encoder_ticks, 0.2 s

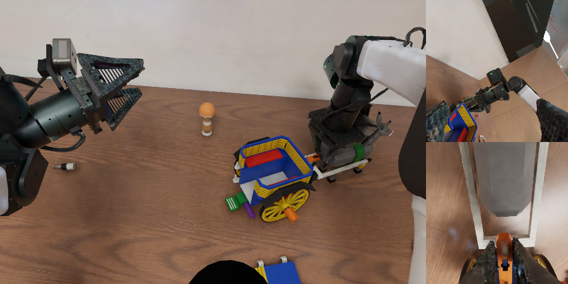R joints 4 127 110 -73 -1 66, 428 -220 100, 0 1 -100, -89 -46 0, 12. L joints 8 70 31 50 53 -70, 340 155 314, 68 -73 10, -41 -26 87, 77. Camera -25 2 567, 70 4 -71, 9 -100 3
2095,3495,3302,1217,2032,2799,12,2136,2840,2396,2613,2650,1250,77

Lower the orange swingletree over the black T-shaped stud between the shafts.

2095,3496,3301,1213,2035,2800,0,2136,2840,2396,2613,2650,1250,78
